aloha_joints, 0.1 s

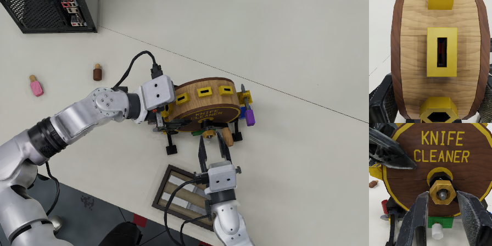R joints -21 -29 37 -19 29 8 -14, 334 -3 129, 84 54 1, 54 -84 2, 26. L joints -66 66 -49 0 -66 33 -26, 371 71 155, 48 -71 -51, -83 -55 -1, 62. Camera 105 -38 942, 28 11 -95, 37 -93 0
[-1.156, 1.147, -0.858, 0.001, -1.159, 0.583, -0.459, 0.76, -0.361, -0.503, 0.638, -0.334, 0.510, 0.143, -0.238, 0.32]

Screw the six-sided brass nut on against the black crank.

[-1.156, 1.147, -0.858, 0.001, -1.159, 0.583, -0.459, 0.26, -0.276, -0.371, 0.495, -0.330, 0.853, 0.151, -0.159, 0.00]
